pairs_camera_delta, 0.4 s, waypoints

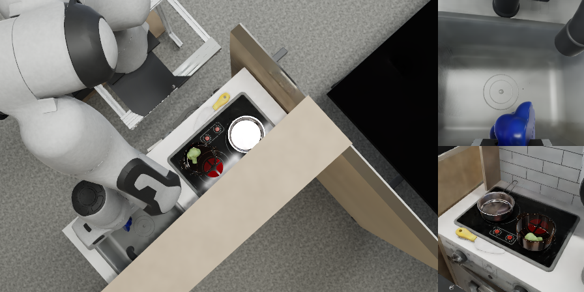R -239 182 1136, 4 30 95, -73 66 -18, 16. Camera 1217, -1 -4 -100

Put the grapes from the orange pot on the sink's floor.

position x=+0 y=+6 z=+15 rotation rx=+0.8 ry=+1.0 rz=+0.8 grip=-16
